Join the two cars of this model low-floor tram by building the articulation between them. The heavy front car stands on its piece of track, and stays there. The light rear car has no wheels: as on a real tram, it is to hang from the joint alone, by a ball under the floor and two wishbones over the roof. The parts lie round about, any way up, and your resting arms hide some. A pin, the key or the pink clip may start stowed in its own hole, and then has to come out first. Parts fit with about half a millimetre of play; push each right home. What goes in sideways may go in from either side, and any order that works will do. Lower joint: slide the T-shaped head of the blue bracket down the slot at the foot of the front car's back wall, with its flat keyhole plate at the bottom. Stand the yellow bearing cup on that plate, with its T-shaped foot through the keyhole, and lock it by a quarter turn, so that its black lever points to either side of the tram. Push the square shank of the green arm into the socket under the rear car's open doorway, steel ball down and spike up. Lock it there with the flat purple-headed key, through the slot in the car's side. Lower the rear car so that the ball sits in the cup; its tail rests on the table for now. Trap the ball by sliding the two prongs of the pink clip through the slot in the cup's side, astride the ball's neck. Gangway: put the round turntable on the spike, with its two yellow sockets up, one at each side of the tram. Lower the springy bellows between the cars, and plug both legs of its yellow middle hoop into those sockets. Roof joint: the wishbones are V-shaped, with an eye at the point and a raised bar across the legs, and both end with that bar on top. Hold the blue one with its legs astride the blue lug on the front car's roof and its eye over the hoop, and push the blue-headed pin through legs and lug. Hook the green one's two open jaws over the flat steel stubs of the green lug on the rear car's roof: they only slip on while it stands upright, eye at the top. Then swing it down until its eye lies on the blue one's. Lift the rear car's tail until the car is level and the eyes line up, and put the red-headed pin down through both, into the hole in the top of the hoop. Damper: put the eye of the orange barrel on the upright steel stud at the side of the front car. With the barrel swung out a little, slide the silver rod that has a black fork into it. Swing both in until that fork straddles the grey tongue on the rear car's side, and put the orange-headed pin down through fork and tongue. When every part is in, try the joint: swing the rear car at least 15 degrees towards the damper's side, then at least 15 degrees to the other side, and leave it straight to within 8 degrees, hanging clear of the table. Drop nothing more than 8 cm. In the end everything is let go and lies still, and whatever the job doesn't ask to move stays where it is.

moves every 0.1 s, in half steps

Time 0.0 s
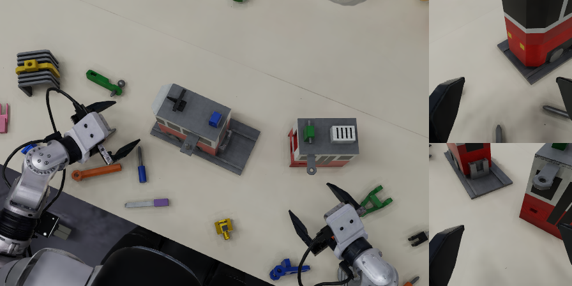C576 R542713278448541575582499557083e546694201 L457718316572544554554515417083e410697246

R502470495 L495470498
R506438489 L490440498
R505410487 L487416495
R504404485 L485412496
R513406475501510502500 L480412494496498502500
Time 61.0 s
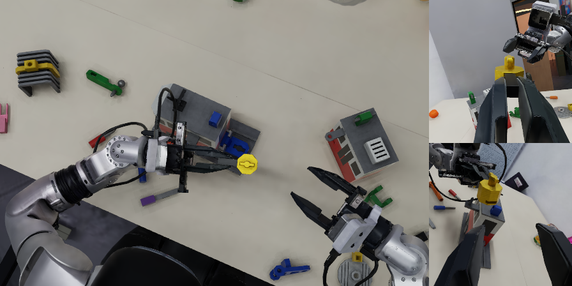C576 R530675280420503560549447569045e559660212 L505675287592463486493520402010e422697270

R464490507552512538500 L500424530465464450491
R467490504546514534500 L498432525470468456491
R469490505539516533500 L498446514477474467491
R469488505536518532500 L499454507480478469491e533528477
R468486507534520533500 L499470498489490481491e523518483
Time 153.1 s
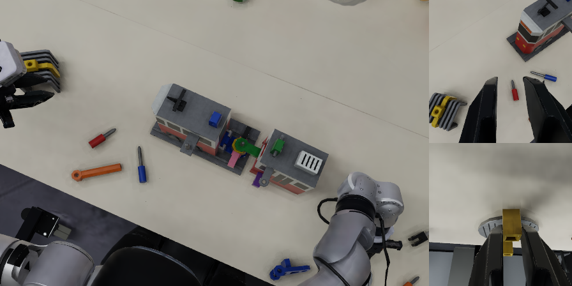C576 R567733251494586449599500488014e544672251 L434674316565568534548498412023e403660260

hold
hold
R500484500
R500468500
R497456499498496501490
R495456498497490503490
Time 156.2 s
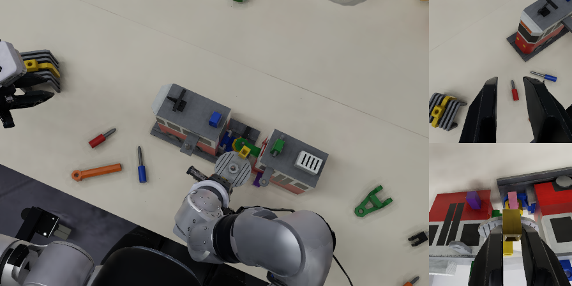C576 R503707285522588541416496554014e521632255 L434674316565568534548498412023e403660260

R518536525515460504490
R513522525510474502490
R511516526505484502490
R507510530503492501490
R508508534
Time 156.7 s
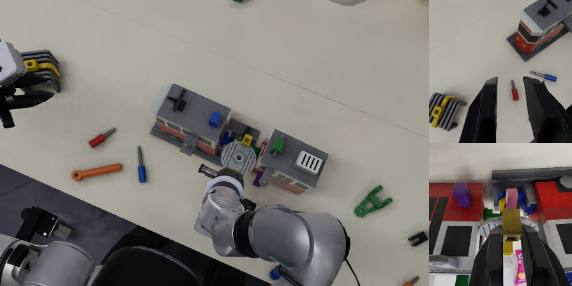C576 R507711290515586548409492542014e525635255 L434674316565568534548498412023e403660260

R508506534
R508506534
R508506534
R508506534
R504502524
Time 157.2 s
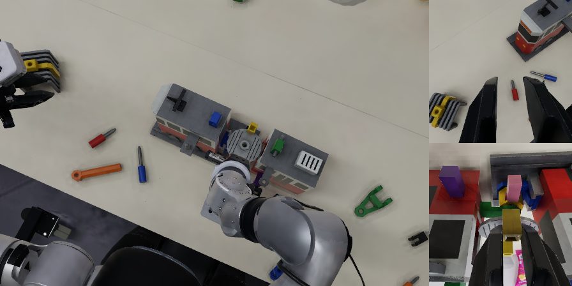C576 R510713297515586549409492542014e526637256 L434674316565568534548498412023e403660260

R499500513
R496500506
R495500504
R495500504
R495500502
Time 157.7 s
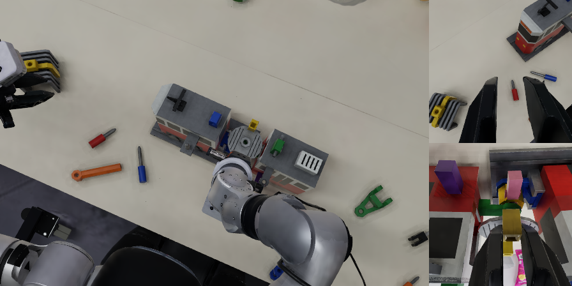C576 R510713298515586549409492541014e526637256 L434674316565568534548498412023e403660260

R495498502
R496498502
hold
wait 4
R500504500
R500506500
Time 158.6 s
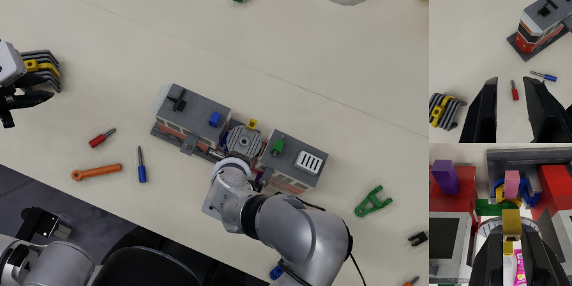C576 R510713298514586549409492541014e526638256 L434674316565568534548498412023e403660260

R500508500501502502490
R500508500
R500510500
R498512501
R498514501
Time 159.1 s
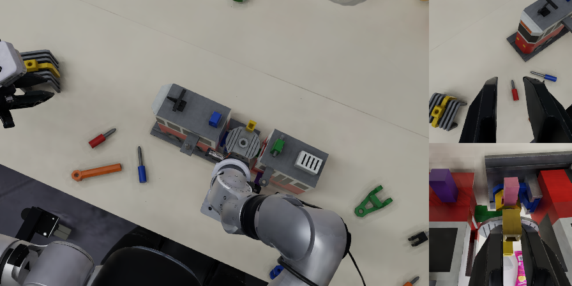C576 R509715298513586549410490541014e526640257 L434674316565568534548498412023e403660260

R501514502
R500514500
R500514500e507516506
R500514500e509516505
R498512501
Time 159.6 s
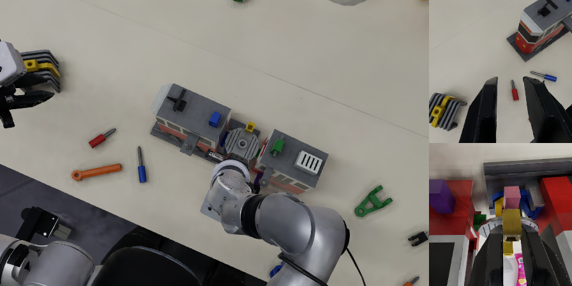C576 R509718298513586549410490541014e527642259 L434674316565568534548498412023e403660260

R501506502
hold
hold
R501504497
R501504497
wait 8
R500502500498500501514 L498504501501510508517
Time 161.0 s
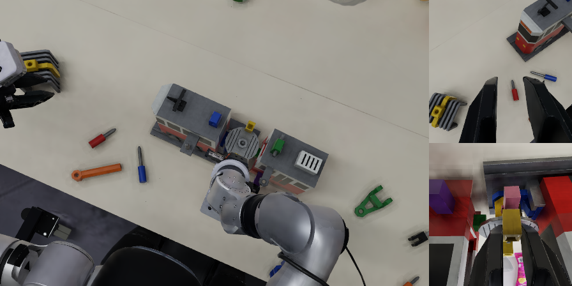C576 R509718299514586550409490541015e527643259 L434674316565568534547499412026e404660260

R502500499500500500514 L496506500503522516517
R502500499500500500511 L488510503506536528510
L485514505511544535500
R496484491 L478516510518552540500
R495470483 L473518512521556543500e510466513
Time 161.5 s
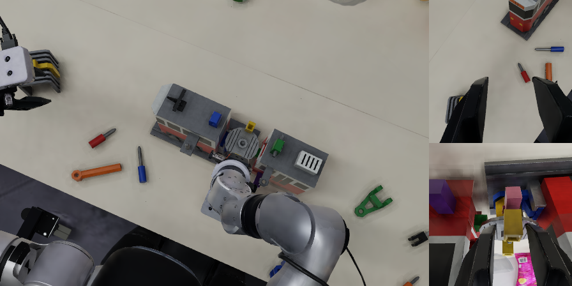C576 R509717298514585550409490541026e527642258 L432676316556580520518512402039e405655263

R492460477 L469518518525558546500e512464517
R491460474 L471512524530560544500
R492464473497510508500 L475502533539562540500
R492468473496520515500 L466512532538560542500
R494462472496536526500 L460524533536556547500
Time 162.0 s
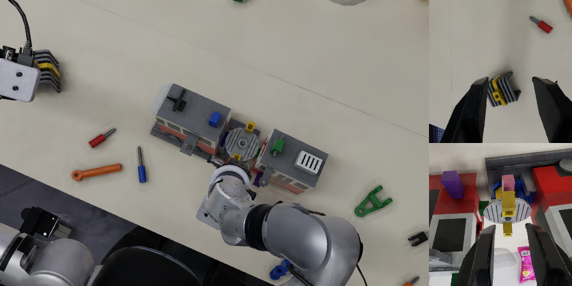C576 R508709294512586549413486547026e530637254 L424681322534592520467531411039e408649267

R493456468496546535500 L459526536536554547500
R495446465496558545500e554496463 L458532538534554548500
R498442461498564551500e556502458 L459536540533554551500
R504440463499566553500 L460538537530550548500
R504438465501564552500 L460542533526546545500
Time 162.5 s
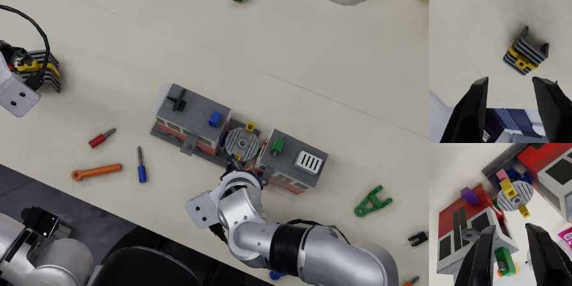C576 R510698287504589545453462580026e541636245 L416689330511593535425530442039e411647271

R513438470502564554500 L461544530522542540500
R520440471504564553500 L463546530520540539500
R528440475504562553500 L465548531517538538500
R531440476504560553500 L468552532515538539500
R543442479503562556500 L472554530512536536500
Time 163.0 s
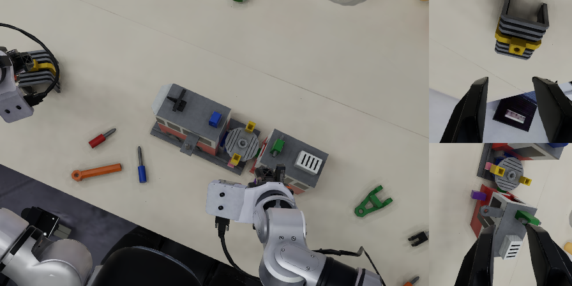C576 R518685282492587549515452587026e551638230 L409700337497589545405512471039e413648274

R551442482503562557500 L473556527509534531500
R565444484503562557500 L479550527507524521500
R572444484503562556500 L482544528506512513500
R590448480501560556500 L485522520505502507500
R605450476499560557500 L484502514505498502500
